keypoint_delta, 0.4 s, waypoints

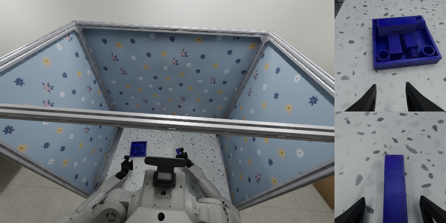R 158 1303 587, -22 67 71, 96 1 30, 67. L -314 1239 498, 5 55 83, 100 0 -6, 36. Camera 1347, 2 74 67, 100 -2 0

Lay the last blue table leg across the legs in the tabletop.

R503513501496501497504500501 L500499501496502498505502497
